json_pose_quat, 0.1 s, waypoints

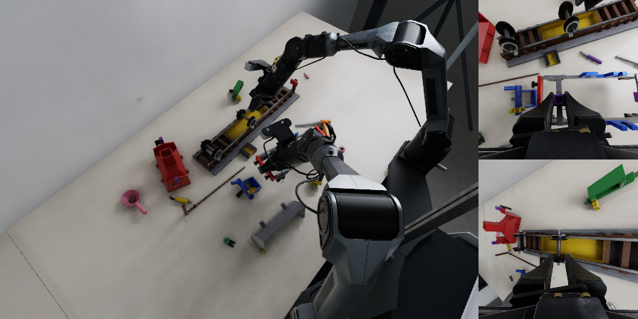R 473 -98 90, 26 47 -84, -3 -87 -49, 23. L 305 15 85, 46 -12 -88, -31 -95 -3, 20. Camera 103 413 797, 34 -40 -85, -76 -65 0
{"right": {"position": [0.473, -0.098, 0.090], "rotation": [0.250, -0.959, 0.046, -0.126], "gripper": 0.023}, "left": {"position": [0.305, 0.015, 0.085], "rotation": [0.023, 0.958, -0.155, 0.241], "gripper": 0.020}}

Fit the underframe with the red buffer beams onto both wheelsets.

{"right": {"position": [0.473, -0.099, 0.090], "rotation": [0.254, -0.958, 0.042, -0.127]}, "left": {"position": [0.306, 0.011, 0.099], "rotation": [0.042, 0.956, -0.140, 0.254], "gripper": 0.000}}
